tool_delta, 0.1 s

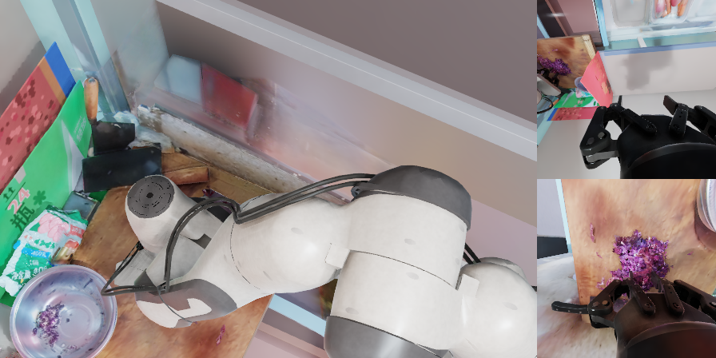R -164 1207 363, 0 100 0, -94 1 34, 43. L -255 851 -179, -45 87 21, -47 -3 -88, 88. Camera 1250, 0 91 41, 100 0 0

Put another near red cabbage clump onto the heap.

R499498501500500500499
